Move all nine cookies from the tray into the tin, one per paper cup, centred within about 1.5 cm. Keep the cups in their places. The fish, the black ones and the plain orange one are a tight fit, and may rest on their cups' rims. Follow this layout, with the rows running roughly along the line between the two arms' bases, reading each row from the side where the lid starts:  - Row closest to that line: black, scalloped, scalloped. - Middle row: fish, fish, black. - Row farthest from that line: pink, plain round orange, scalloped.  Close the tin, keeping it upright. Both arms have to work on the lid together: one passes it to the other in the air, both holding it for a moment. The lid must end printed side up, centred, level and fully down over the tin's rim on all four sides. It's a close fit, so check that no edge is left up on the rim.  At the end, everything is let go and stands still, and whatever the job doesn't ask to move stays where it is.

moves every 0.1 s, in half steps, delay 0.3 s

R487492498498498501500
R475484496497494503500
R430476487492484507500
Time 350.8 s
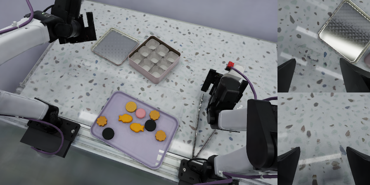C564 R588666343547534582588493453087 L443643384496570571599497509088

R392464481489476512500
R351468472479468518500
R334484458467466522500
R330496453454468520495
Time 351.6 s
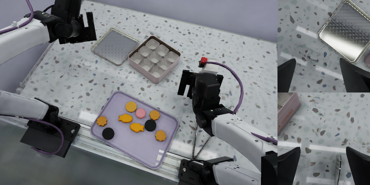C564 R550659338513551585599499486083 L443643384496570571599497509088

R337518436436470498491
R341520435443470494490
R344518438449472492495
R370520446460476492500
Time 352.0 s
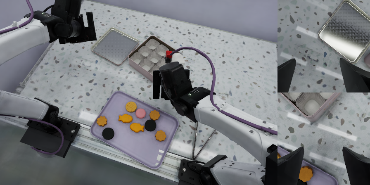C564 R521658333495572569600501507068 L443643384496570571599497509088

R394522453468482494500
R437522464477490495500
R463520477484496497500
R481510487491500499500
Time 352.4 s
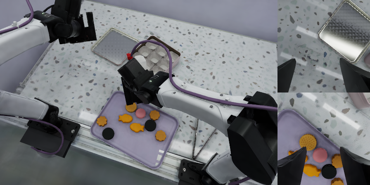C564 R497662326487585551597500524063 L443643384496570571599497509088

R490498495
R489492497
R489488499
R489488499
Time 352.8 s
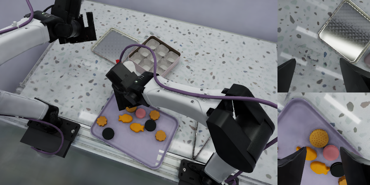C564 R494666323488588546597499526063 L443643384496570571599497509088

R489488499
R489490499
R495498497
R499502496
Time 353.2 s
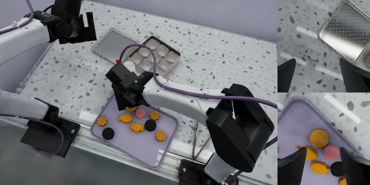C564 R493665323488588546597500526063 L443643384496570571599497509088

R501504497
hold
hold
hold
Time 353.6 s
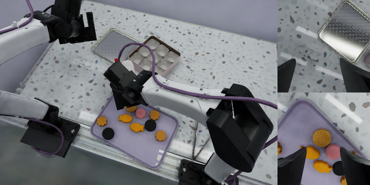C564 R492664323488588545597500525063 L443643384496570571599497509088

hold
R493514504509500503500
R486530509518500504500
R488544508516500505500
R498554507513502502500
R504552513511504501500
R507550515510504499500
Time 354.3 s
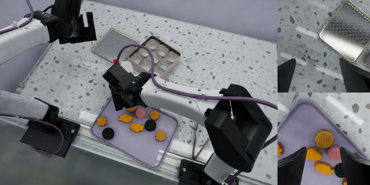C564 R490667322485587548596501527063 L443643384496570571599497509088

R508546512508504499500
R510544509508504497500
R511538509508504497500
R513532508506504498500
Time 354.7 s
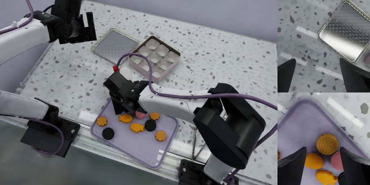C564 R489674323485586549596502527063 L443643384496570571599497509088

R515534501
R520536496
R521536493498502494500
R522538490497500492500
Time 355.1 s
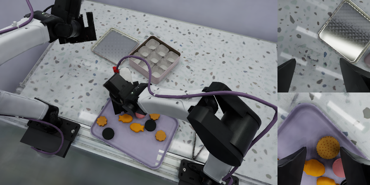C564 R488675325483584552596503526063 L443643384496570571599497509088

R524536490497500492471
R525536487496500493471
R525534485495500491480
R524532484493500492500
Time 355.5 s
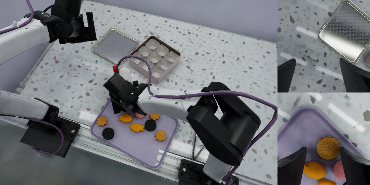C564 R488675326483583554596503526055 L443643384496570571599497509088

R524528484493500492466
R523524482491500492466
R521508482491500492478 L508496487498506501500
R521492480491498492500 L515490476498510501500
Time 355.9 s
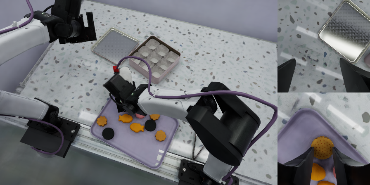C564 R488675327484582555597502525023 L443643384496570571599497509088

R522462484491500492500 L539496434492530503500
R521430489492500494500 L563498399489548504500
R538410525492506496500 L584508360482574508500
R549392572501514502500 L589520344477588512500
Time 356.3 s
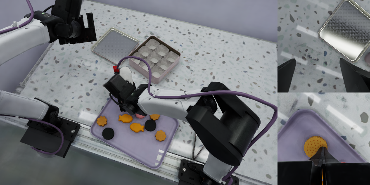C564 R489675326485583554597501526000 L444643382497571570600497507088

R570394622504520505500 L586532340474598517493
R594410648504522501500 L580542342472602522493
R602432654502516499500 L576542350475604525484
R598456653499508496500 L573542353477606527489
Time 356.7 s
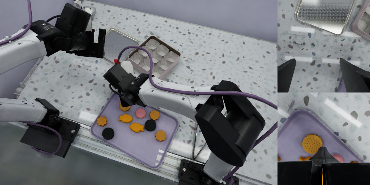C564 R493665333489585551598501520000 L459644361521577560594499467086

R596478649496502493500 L572546356480606528482
R594482648496498493500 L572548356480606530489
R591482645498498494500 L573546358484604527486
R589482641 L578540362487602523493
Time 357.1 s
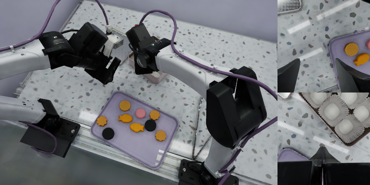C564 R508656359494584554600503507000 L471651338537586535565503424068

R577492618499496496500 L576532382492586513495
R568502595497496497500 L572528400494570508500
R546512554495496497500 L554522435496546501500
R530516528495494497500 L546514461497530497500
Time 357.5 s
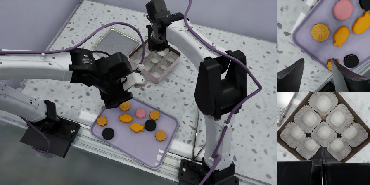C564 R522655385497583555600501503000 L480661317532594508518503402054

R517506507497494497500 L539498483497516491500
R513492506 L533490491499510490500
R511480509 L527486493499508490500
R510478511506496500500 L523486494499506492500
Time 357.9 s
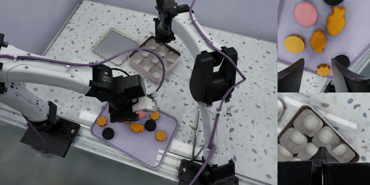C564 R526660391498586552600501503000 L484666309527596501499502400054

R511480509 L521486493497506492500
R511480509 L521486493497506492500
R511480509 L519486494498504494500
R510482509 L517488494498504494500
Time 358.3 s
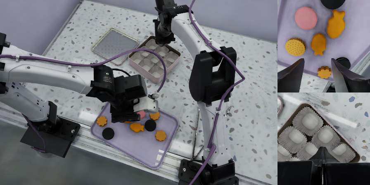C564 R526660391497586551600500504000 L485666309529596501498502400054

R507482508 L509494497
R500482506
R497482505
R497482505
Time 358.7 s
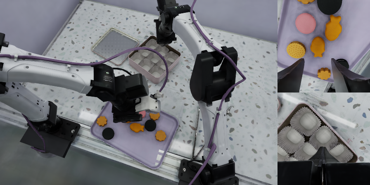C564 R528660391498586551600500505000 L488664308532595500496501400054

R497484505
R497484503
R497484503
R498484501
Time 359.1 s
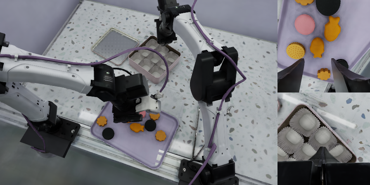C564 R528660392497586552600500505000 L488665308532595499495501400054

R498486501
R498488501
R498494501
hold
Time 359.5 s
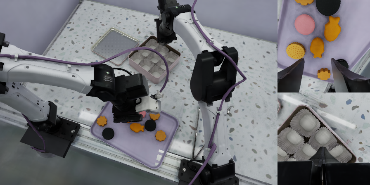C564 R528659392497585553600500505000 L488665308532595499495501400054

R499506498
R499508498
R500506500
R500506500
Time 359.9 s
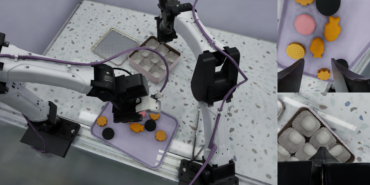C564 R528657392497584554600500505000 L488665308532595499495501400054

R500506500
R499508498
R501510497
R501508497
R501508497 L500518506500496500493
R499510498 L501534510500492500493
R499508498 L501548510501492502494
R501508497 L496554508501494502500
R501508497 L498552507500494500500
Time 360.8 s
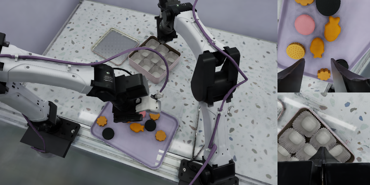C564 R528657392497584554600500505000 L489665308533594499495501400048

R501508497 L501548508501494497500
R499508498 L503544508501494497500
R501508497 L501542508501494497500
R501508497 L501534508501494497500
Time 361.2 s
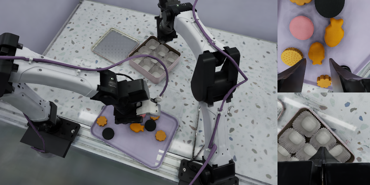C564 R528657392497584554600500505000 L488673308531595499495501400047

R501508497 L498528507501494497500
R499508498 L498518507501494497500
R499508498 L498514507
R511504490497502499500 L498514507501494497478
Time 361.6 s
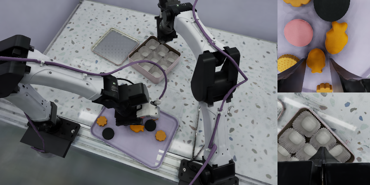C564 R528657392497584554600500505000 L488678308531595499495501400047

R523498482497504499500 L498514507501494497478
R556496454497510499500 L496512508502494499485
R589484432500514500500 L492510509503494501491
R623456413509520501500 L492508509503494501466
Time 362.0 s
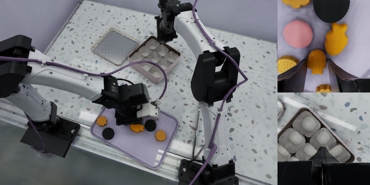C564 R528659392497585553600500505000 L489678308532595499495500400035

R634430415520524504500 L492506509503494501466
R630432408525524504500 L492492509503494501466
R618450399522522503500 L492478509503494501490
R595472382517516501514 L491452511503492501490
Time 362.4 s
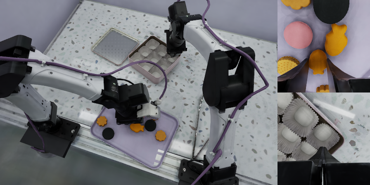C564 R545663375503589545600498496000 L489678308532595499495500400035

R578486366513512500507 L490426514503492501490
R530494361513498500514 L487408551503474497490
R488494365513486500506 L482406584503458495490
R426500386513464500521 L474422629503436497490
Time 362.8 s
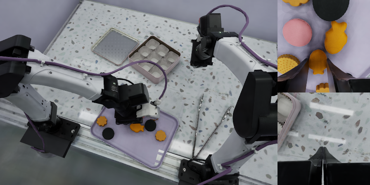C564 R562659354509587548598499483011 L488675308530595499496500400035

R379506403509446501515 L471436653502424499490
R338512432507428502524 L490446666504422499490
R323518445505422503515 L508452668505424496490
R323520462503424503522 L536466663504432499490
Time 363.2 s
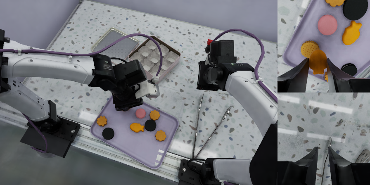C564 R557659332504586552600499493029 L487663324534594507521500402035

R322520471503426503513 L550474656504438499490
R322524484503430501516 L573478649504448499490
R319522495503434501508 L586480642505454496490
R319510512508442504506 L594484624504462499490
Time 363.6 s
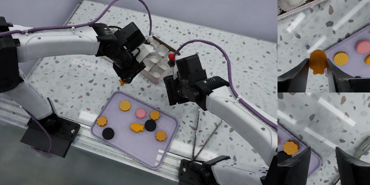C564 R529661324482585549594501534055 L493657350531593520554500416035

R319502520511450507500 L596492609504468499490
R344504520509460508500 L580502583503476501490
R368508517506468506500 L565510561501482504490
R410510513506478506500 L533514535499486504490
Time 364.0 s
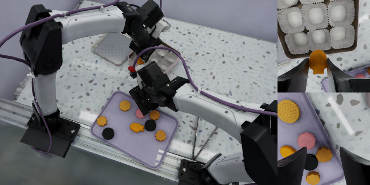C564 R502666322469587539579500562063 L511656372530591528568500427035

R438508510506486504500 L515514520499490504490
R462502506504490505500 L498506507499492504490
R473496507504494505500 L496496506501494504490
R477492508504494505500 L498490507503494501490
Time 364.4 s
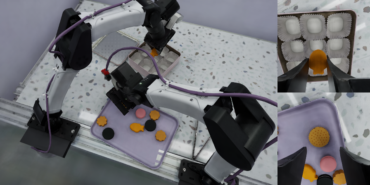C564 R487669324464586536571500571063 L521659379529591529572500430035

R479492507504494505500 L496490508504494501490
R480494504504494505500 L496492506504494501490
R482496504504494505500 L496494508503494501490
R484496503503496503500 L496494506503494501490
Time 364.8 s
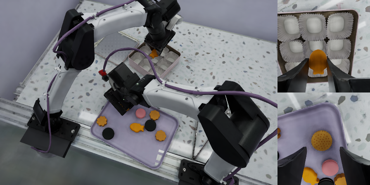C564 R486670324463586536570500571063 L521660379528592529572500430035

R488496502 L497494505
R492498501 L499494503
L501496502
hold
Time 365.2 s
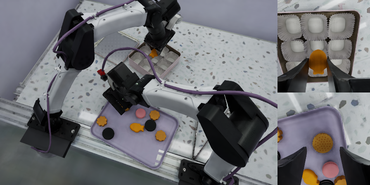C564 R484669325461585536569501573063 L520659380527591530573501432035

hold
hold
hold
hold
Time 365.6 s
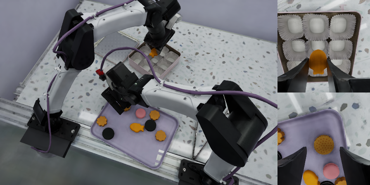C564 R483669325461585536568501573063 L520659380527591531574501433035

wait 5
R506514498 L501516504
R509528495 L503532509500498500490
R509540495 L503546508
R513552494 L503558508
R511552494 L499560503
R509546497 L497556503
R508534497 L499544504
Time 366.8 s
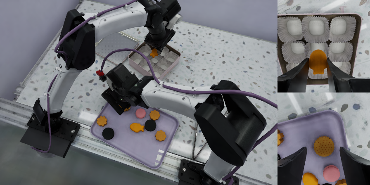C564 R483672325461584536568501573063 L521662381527591531574501433035

R508528497 L499534504
R508522497 L499526504
R509522497 L496524501
R511518494499500498472 L494522500501498502514
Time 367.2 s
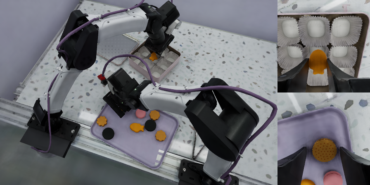C564 R483677325461584536568500573063 L521667381527591531574501433035

R513516494497500499472 L492522501499498503509
R515512493497500497479 L491520499499498503509
R515510493497500497491 L493518498
R515506493497500497460 L493502498
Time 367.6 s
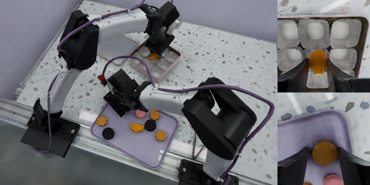C564 R482678325460584537568501573044 L521667381527591532574501433045

R515502493497500497460 L494480502
R515492493497500497460 L499444503500498500510
R515480493 L499414503500498500510
R515454493 L484404501502498499509
